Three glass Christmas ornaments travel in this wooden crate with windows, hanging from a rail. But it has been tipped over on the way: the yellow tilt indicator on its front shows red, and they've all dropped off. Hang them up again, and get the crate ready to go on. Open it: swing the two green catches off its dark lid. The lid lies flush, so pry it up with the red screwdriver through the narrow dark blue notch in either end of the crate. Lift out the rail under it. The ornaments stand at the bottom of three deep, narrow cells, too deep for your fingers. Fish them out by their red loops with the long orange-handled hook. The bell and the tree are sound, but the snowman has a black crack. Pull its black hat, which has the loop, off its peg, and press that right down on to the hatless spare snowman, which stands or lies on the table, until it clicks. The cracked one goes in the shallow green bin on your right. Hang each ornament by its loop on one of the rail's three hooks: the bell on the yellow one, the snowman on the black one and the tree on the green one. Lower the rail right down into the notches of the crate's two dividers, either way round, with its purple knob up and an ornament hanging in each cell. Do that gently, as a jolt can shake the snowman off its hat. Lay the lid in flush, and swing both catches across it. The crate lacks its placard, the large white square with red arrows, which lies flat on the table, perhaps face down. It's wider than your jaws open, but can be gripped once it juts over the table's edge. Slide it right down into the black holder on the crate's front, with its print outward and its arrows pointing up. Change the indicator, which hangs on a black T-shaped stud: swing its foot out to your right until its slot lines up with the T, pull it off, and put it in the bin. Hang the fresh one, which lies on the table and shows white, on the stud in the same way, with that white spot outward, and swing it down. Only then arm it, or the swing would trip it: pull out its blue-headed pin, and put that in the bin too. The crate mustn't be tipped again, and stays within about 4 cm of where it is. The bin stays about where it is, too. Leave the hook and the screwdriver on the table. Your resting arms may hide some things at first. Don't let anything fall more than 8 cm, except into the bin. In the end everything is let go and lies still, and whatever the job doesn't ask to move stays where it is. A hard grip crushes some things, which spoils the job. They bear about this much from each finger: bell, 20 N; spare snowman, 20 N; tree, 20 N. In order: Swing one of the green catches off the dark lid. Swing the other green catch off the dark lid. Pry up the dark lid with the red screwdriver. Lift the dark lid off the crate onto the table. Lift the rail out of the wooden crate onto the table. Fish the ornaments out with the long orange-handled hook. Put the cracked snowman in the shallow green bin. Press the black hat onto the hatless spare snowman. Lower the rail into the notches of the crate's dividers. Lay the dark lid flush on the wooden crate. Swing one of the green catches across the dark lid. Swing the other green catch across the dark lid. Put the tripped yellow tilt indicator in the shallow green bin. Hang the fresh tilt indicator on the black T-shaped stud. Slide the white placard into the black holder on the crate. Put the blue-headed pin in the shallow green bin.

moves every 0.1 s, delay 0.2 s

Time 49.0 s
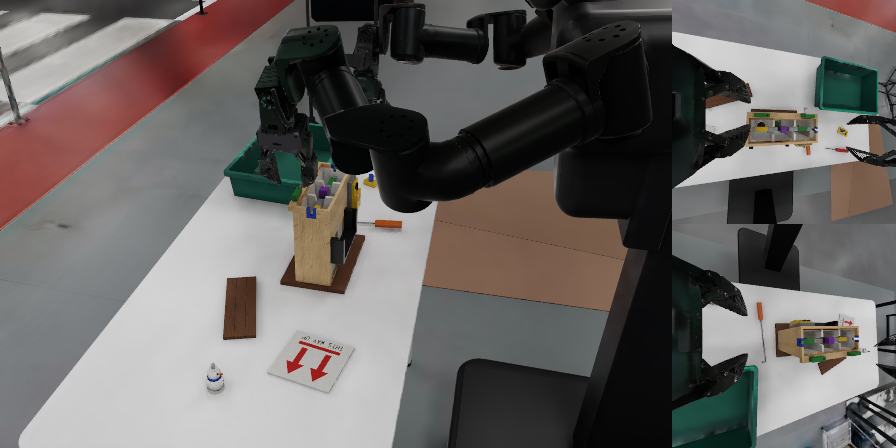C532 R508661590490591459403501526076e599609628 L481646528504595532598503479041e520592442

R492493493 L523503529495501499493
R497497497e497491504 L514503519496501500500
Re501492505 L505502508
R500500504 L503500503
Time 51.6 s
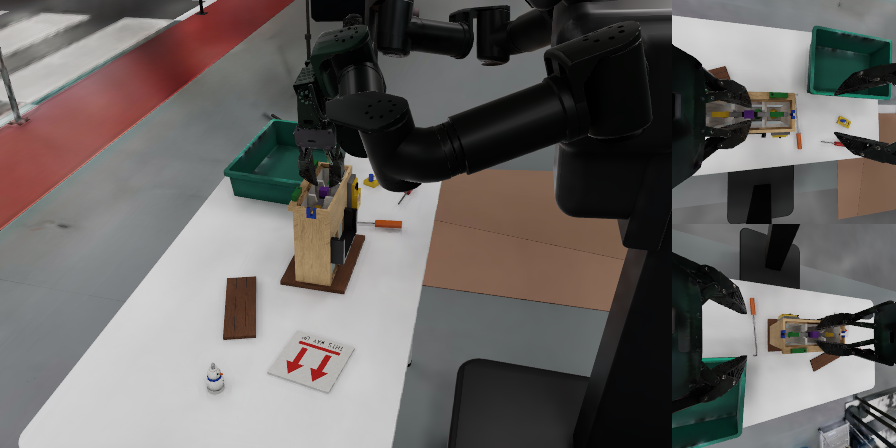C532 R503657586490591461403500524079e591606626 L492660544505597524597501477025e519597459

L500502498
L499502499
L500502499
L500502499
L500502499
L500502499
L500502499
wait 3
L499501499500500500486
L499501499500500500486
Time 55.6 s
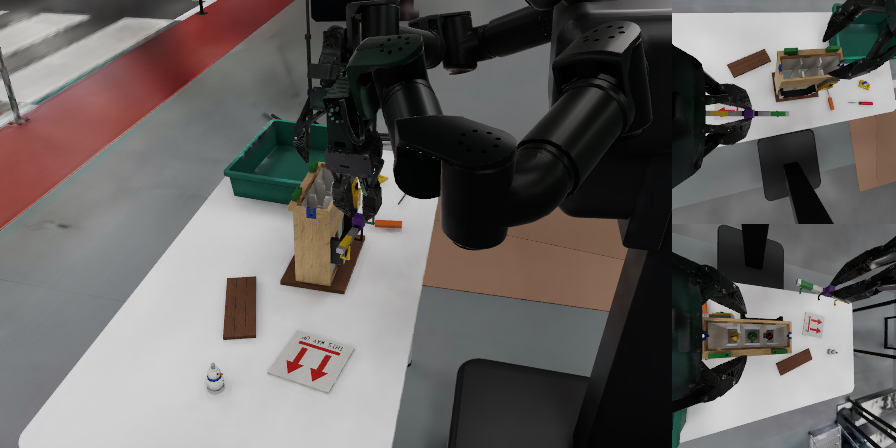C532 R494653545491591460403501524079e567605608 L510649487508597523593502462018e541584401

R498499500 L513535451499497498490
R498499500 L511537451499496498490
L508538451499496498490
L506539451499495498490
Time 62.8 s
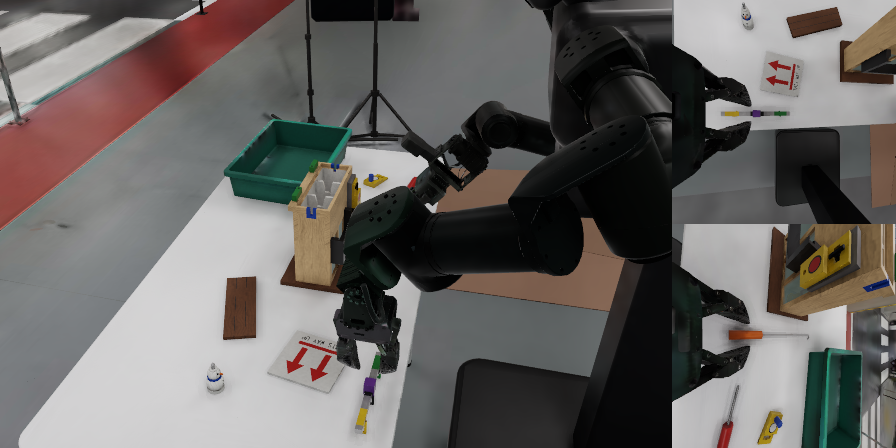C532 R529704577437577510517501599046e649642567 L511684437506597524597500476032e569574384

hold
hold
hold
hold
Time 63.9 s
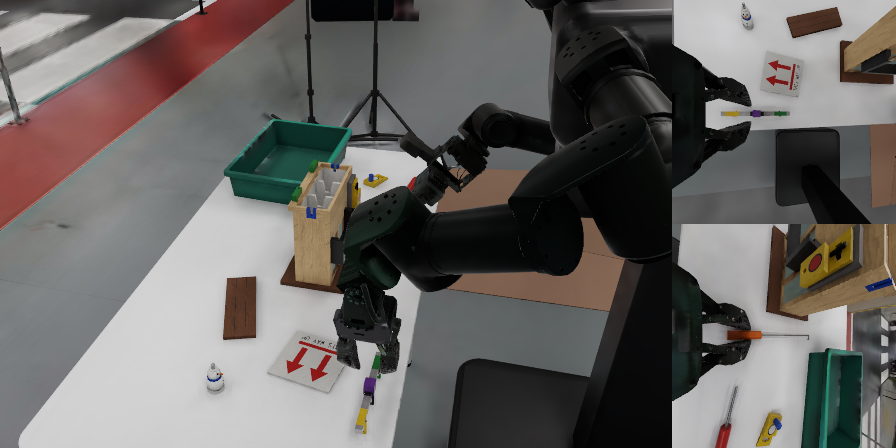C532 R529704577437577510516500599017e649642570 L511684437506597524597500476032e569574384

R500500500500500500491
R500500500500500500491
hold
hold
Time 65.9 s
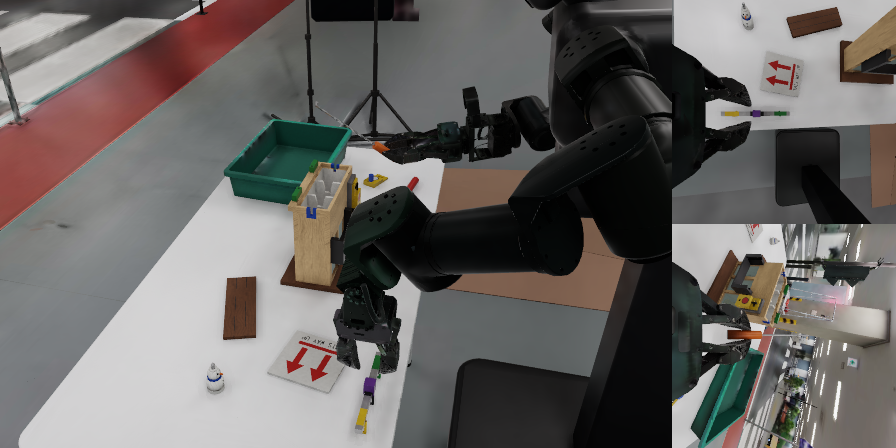C532 R525651578400507500498470595018e671623589 L511684437506597524597500476032e569574384

R489469498524497521490
R488469498525498520490
R487470498525498519490
R487470498526498518490
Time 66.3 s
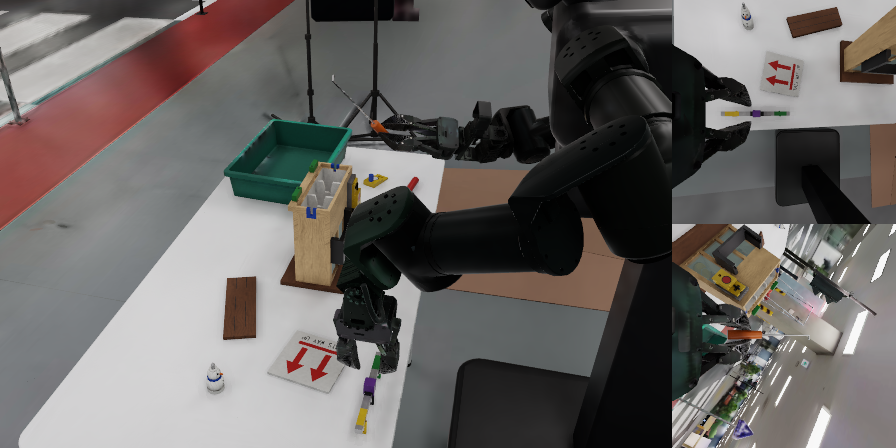C532 R521638576403478492508439579018e664626593 L511684437506597524597500476032e569574384

R487471499528498517490
R487472498528498517490e476507514
R486474498528497516490e476505516
R486475499529497515490
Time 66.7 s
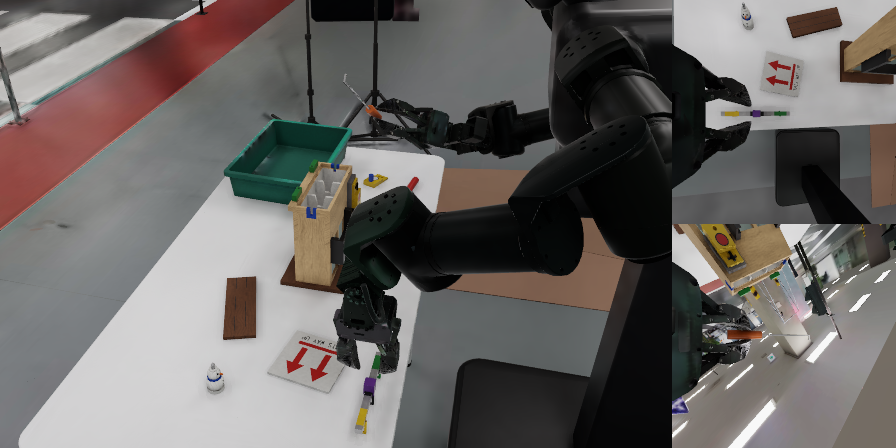C532 R516627573413460473525415546018e654630600 L511684437506597524597500476032e569574384

R487476499529497515490
R487477497529497514490
R487478496530496513490
R487478496530495513490
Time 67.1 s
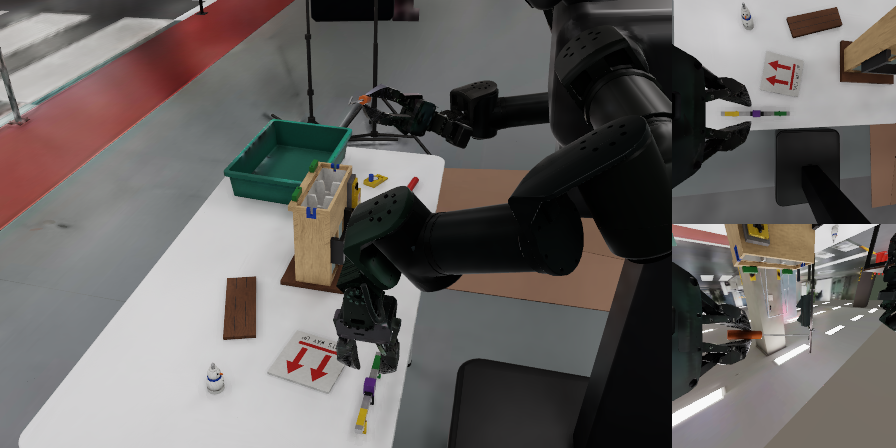C532 R511619571422461451540409509018e644628609 L511684437506597524597500476032e569574384

R487479496530494513490
R487480495530493513490
R487481495530492512490
R488483494530491511490
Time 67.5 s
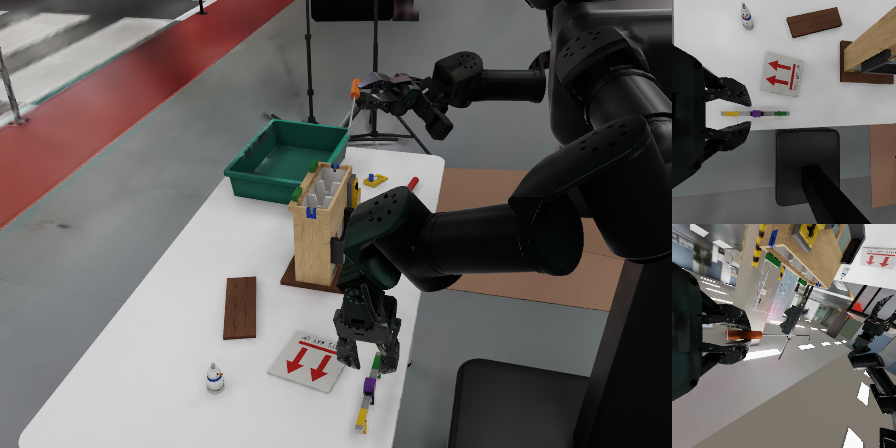C532 R507614568432473432554418479018e634623619 L511684437506597524597500476032e569574384

R488484494530490511490
R487484494529490510490
R487483494529489510490
R487483493529488510490
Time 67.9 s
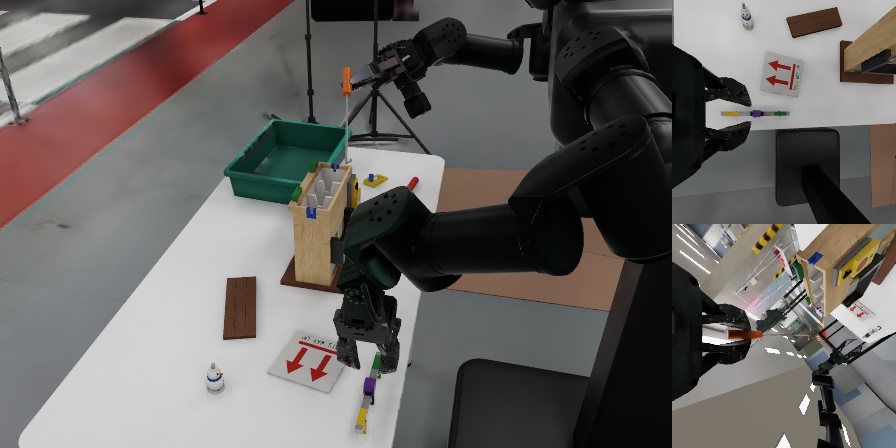C532 R502610566445498416568441457018e620613628 L511684437506597524597500476032e569574384

R486484493529487509490
R487484492529486509490
R487483491528485509490
R487484490528485508490
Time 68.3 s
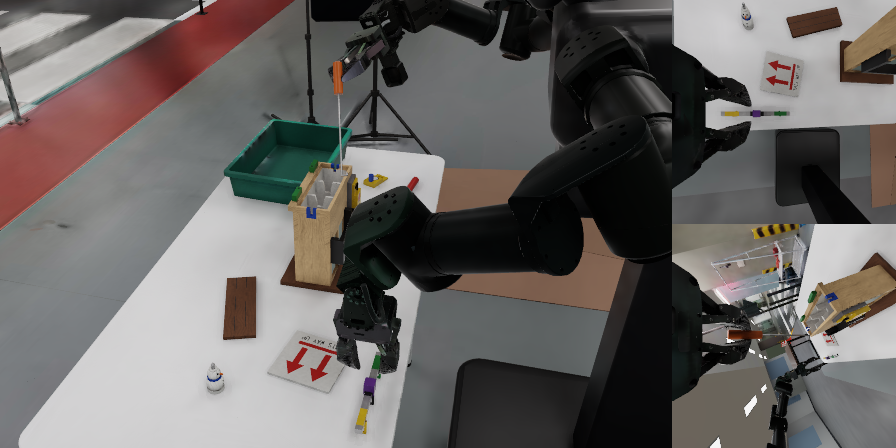C532 R497607563462534414583472452018e601599632 L511684437506597524597500476032e569574384

R487486489527484507490
R488487488526483506490
R491490491520487505490
R494492493514490504490
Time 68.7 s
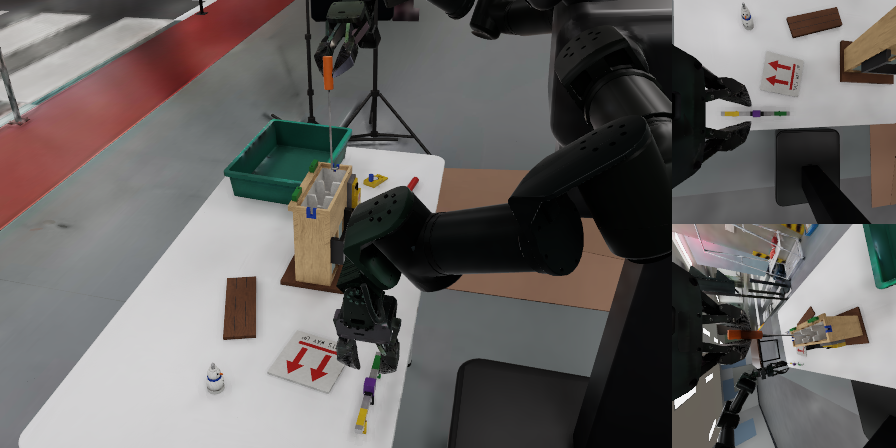C532 R493604560476562426594495466018e585588630 L511684437506597524597500476032e569574384

R497496496507495501490
R499497497
hold
hold
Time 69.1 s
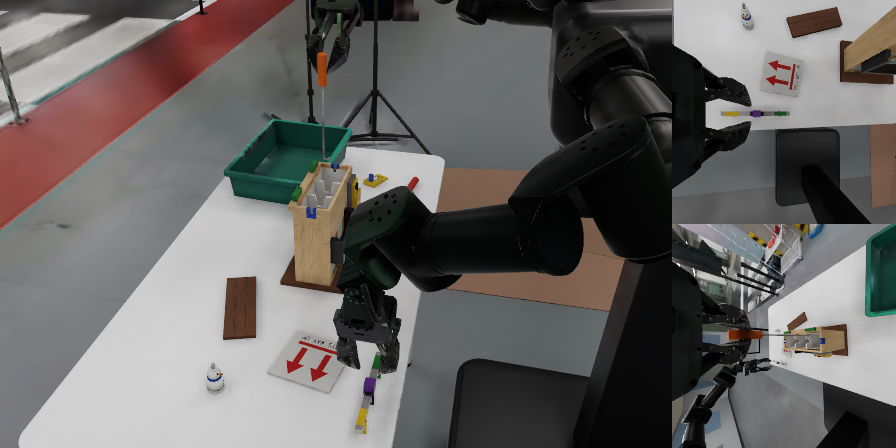C532 R492603559479569430596500471018e579582628 L511684437506597524597500476032e569574384

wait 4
R500508498
R500516497
R501529497
R501536499
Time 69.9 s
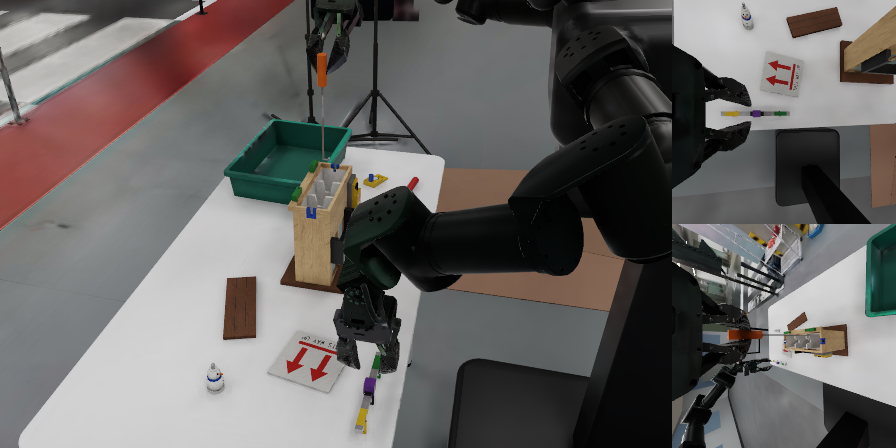C532 R491606558479569430596501472018e580584628 L511684437506597524597500476032e569574384

R502531501
R502531501
R501534500
R502534500
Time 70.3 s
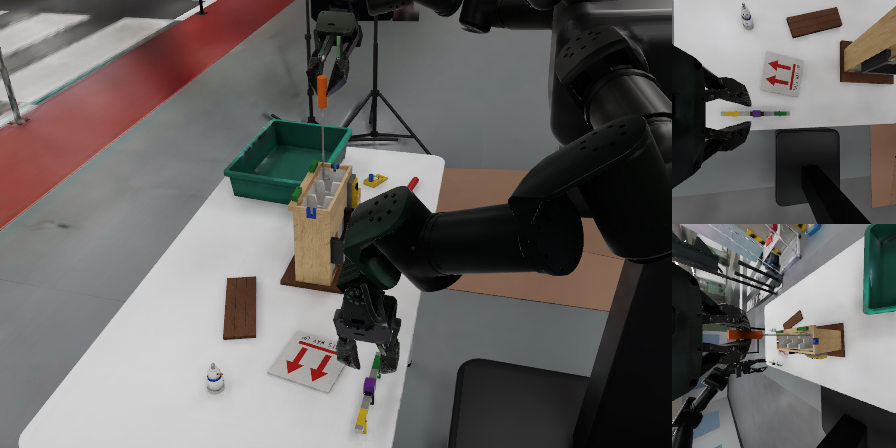C532 R491616558479569430596501472018e582588628 L511684437506597524597500476032e569574384

R502534500
R501537501
R502534501
R502530501
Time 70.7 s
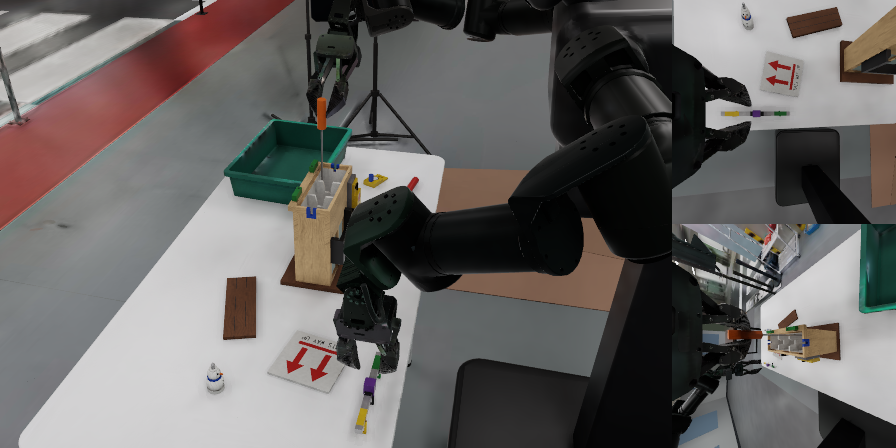C532 R491630558479569430596501472018e584593628 L511684437506597524597500476032e569574384

R501528501
R502526501
R502521500
R503511499
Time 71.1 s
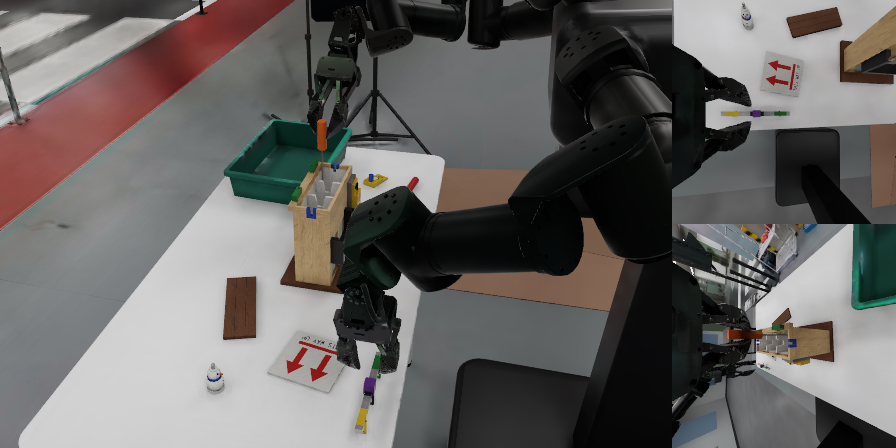C532 R492641558479569430596500472018e586598627 L511684437506597524597500476032e569574384

R505505498
R507501498
R508501499e507496505
R507500499
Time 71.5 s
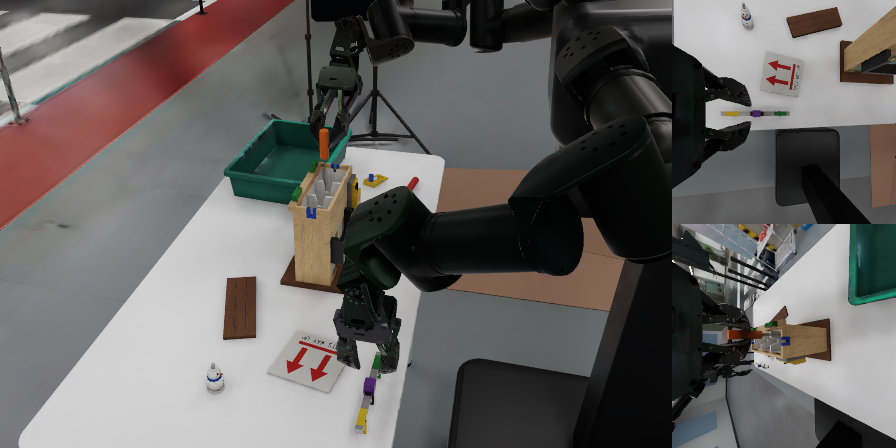C532 R493643558480569430596500472018e587599628 L511684437506597524597500476032e569574384

R506500500
R503495499
R501492500
R499487501
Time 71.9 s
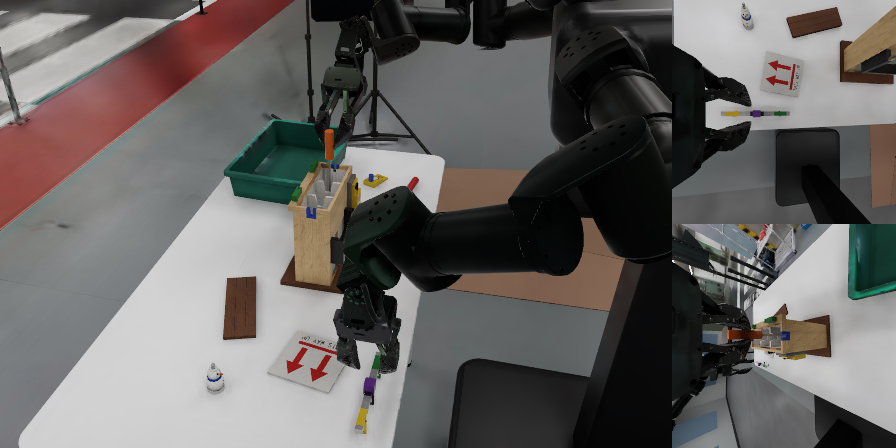C532 R496643557480569430596499472018e588597629 L511684437506597524597500476032e569574384

R499486501
R499479500
R500472500
R498463501
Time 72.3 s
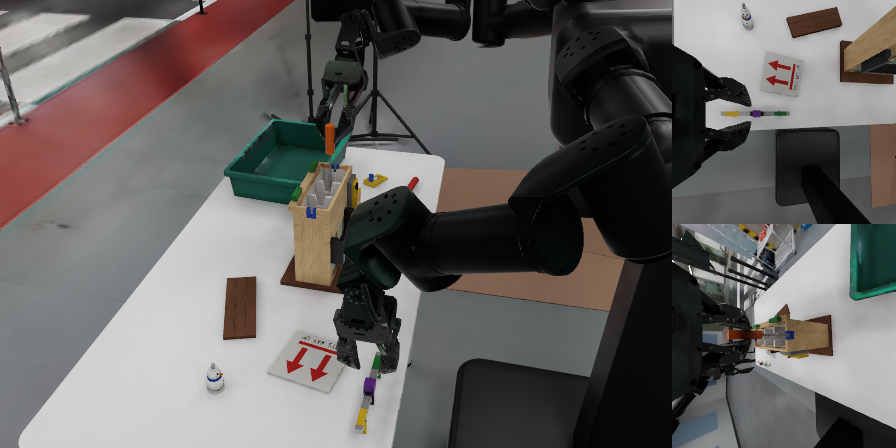C532 R496638557480569430596499472018e588595629 L511684437506597524597500476032e569574384

R498459501
R498456501
R498456499
R498457499
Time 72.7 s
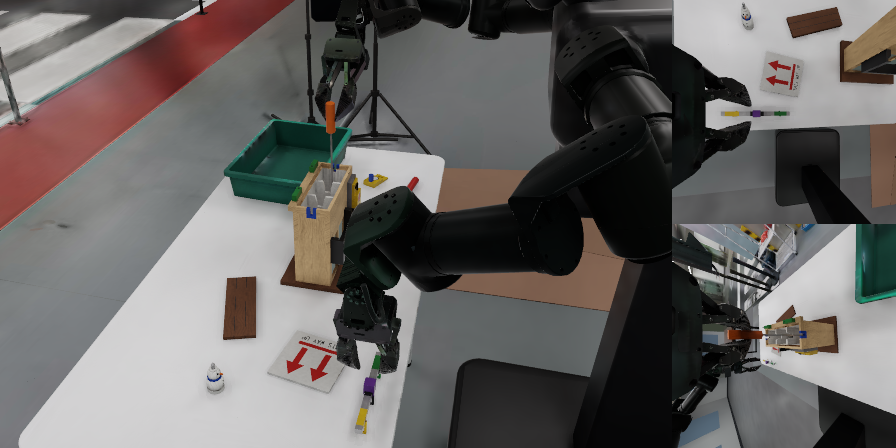C532 R496622558480569430596499471018e585589630 L511684437506597524597500476032e569574384

R498457499
R498457500
R498456500
R498456499
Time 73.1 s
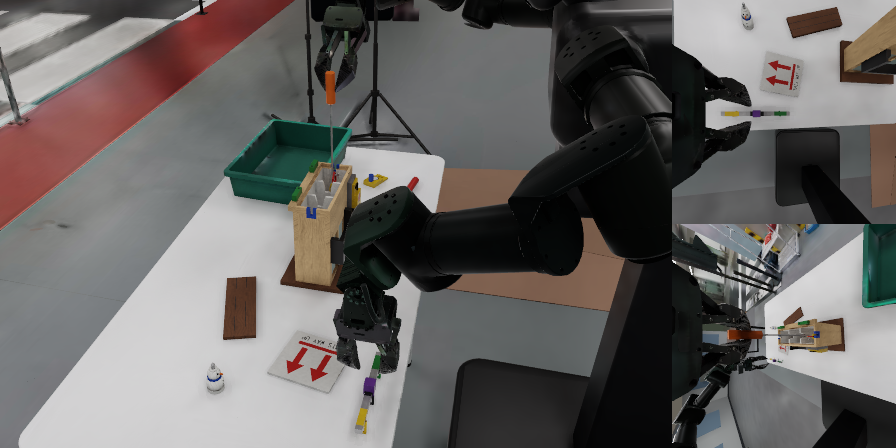C532 R496608557480569430596499472018e582583629 L511684437506597524597500476032e569574384

R498457499
R498465499
R498473500e498480499
R499486500e500487501
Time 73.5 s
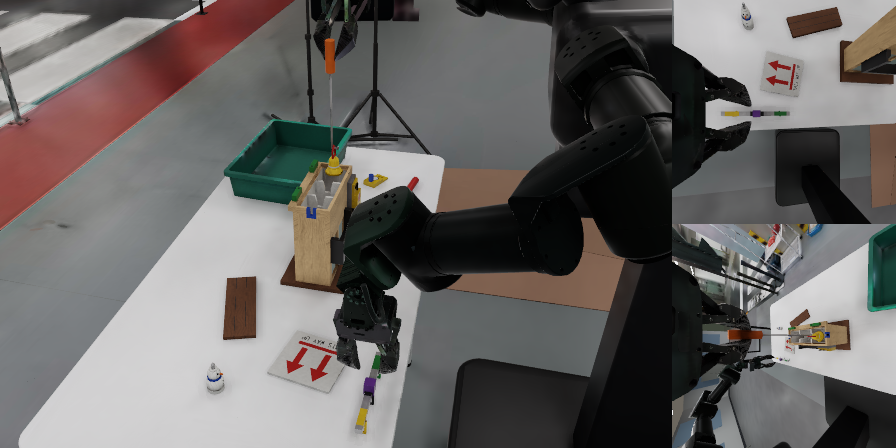C532 R495592557480569430596499472018e579576628 L511684437506597524597500476032e569574384

R498495503
R499499502
hold
hold
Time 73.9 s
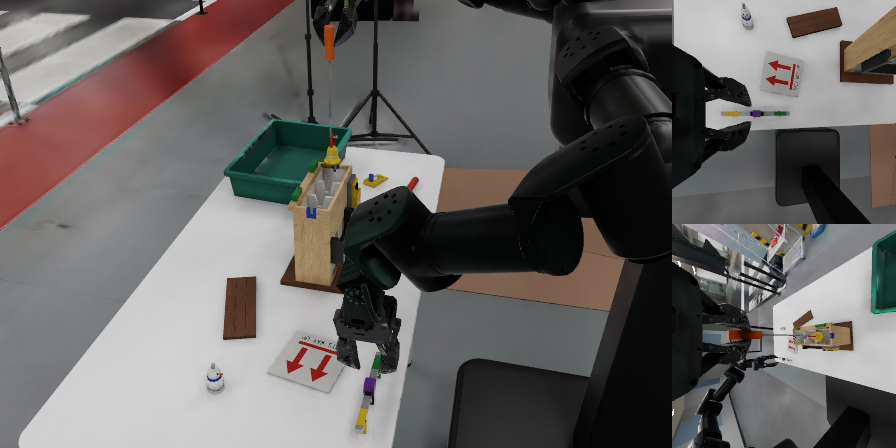C532 R495589557480569430596500472018e578572628 L511684437506597524597500476032e569574384

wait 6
R501499498
R502498496
R506494491
R508490487500501501490
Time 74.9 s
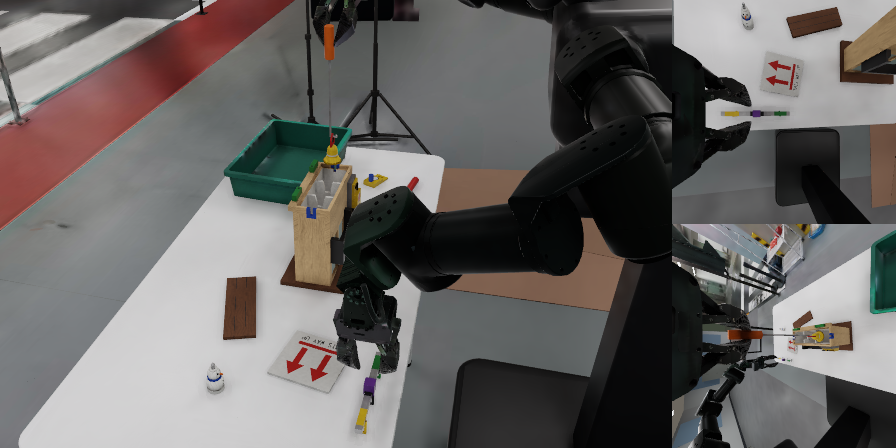C532 R496589557479569430596500471018e578572628 L511684437506597524597500476032e569574384

R513486479
R516485474500501501490
R520487469500501501490
R523489467500501501490e491494494
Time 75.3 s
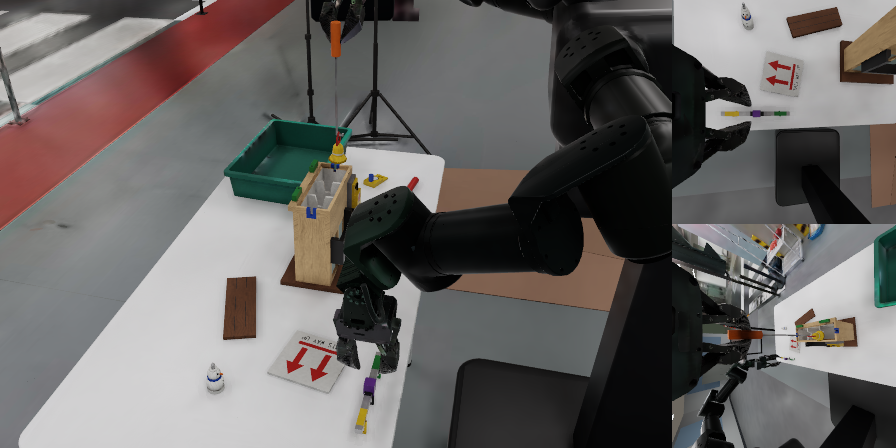C532 R500585550477569431595500469018e577571627 L511684437506597524597500476032e569574384

R524497465e490498493
R522502466501500501490
R521511465
R521516464e485515487
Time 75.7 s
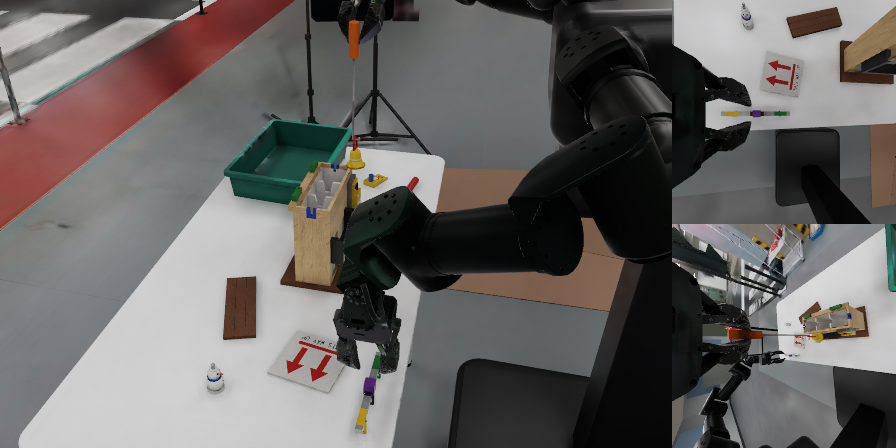C532 R510584536475569432594501466018e572572623 L511684437506597524597500476032e569574384

R518522465e490514490
R513525469
R511531470
R509532470499498499490e498512496
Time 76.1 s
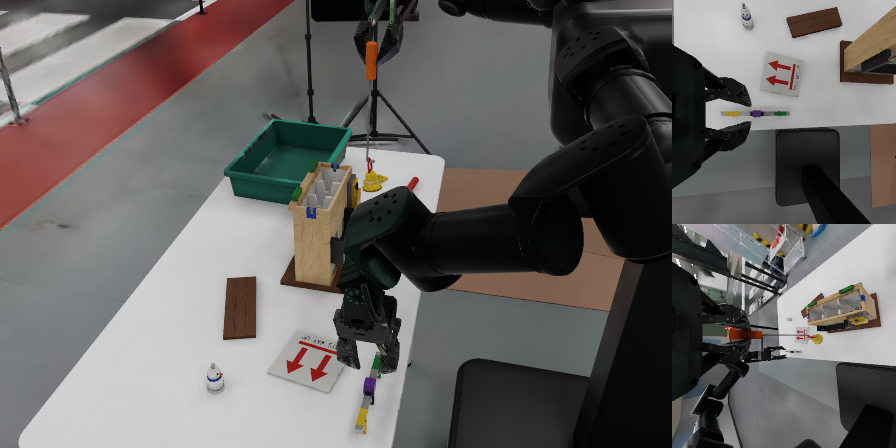C532 R515591524474569432594502466018e567577619 L511684437506597524597500476032e569574384

R507535471499497499490e501508500
R504538475
R502537475501498499490
R501537473500497498490e495510492
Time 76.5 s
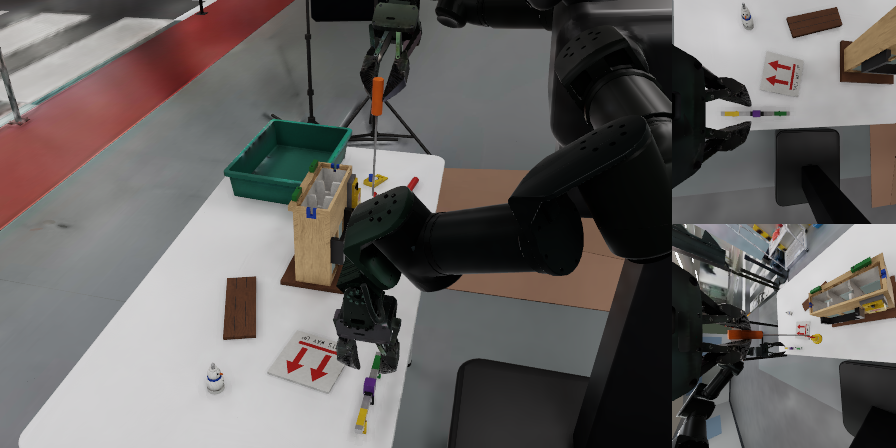C532 R516604513475568431595502468018e565582617 L511684437506597524597500476032e569574384

R499537473500497498490e496508493
R497538477501497499490
R495536475500497499490
R495538475500497498490
